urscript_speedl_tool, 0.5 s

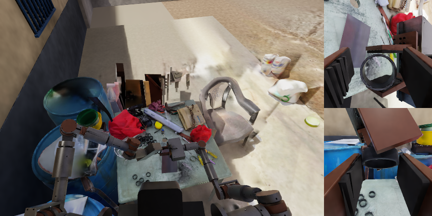R -22 1007 549, -98 -3 -20, -20 0 98, 32. L -42 990 550, 51 71 49, 75 -64 16, 44. Camera 1256, -1 73 68, 100 2 0

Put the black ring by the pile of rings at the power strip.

speedl(in_tool([0.000, 0.000, 0.000, 0.00, 0.00, 0.00]), a=5) # right
rq_move(178) # right
speedl(in_tool([-0.003, -0.002, -0.032, 0.00, 0.00, 0.00]), a=5) # left
rq_move(77) # left
